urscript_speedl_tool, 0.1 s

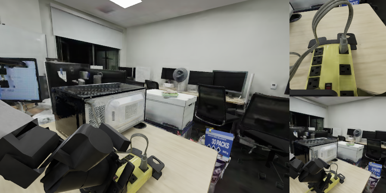R -67 327 286, 51 55 66, 75 10 -66, 74. Camera 377, 1 22 97, 100 -6 0

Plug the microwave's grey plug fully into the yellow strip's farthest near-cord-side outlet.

speedl(in_tool([-0.019, -0.001, 0.001, 0.02, -0.01, 0.04]), a=5)
rq_move(0)
